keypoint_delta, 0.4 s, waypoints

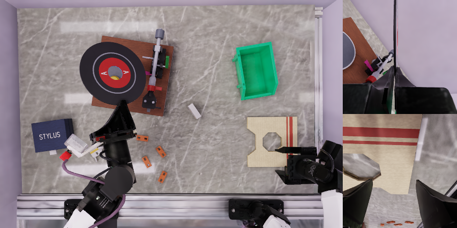R 381 807 -169, 3 100 1, 1 1 -100, 69. L -135 580 20, -26 11 96, 51 -83 23, 3. Camera 856, -1 100 0, 100 1 0

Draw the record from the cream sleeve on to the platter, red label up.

R500500500500500505500500496 L507546516443491481460489485
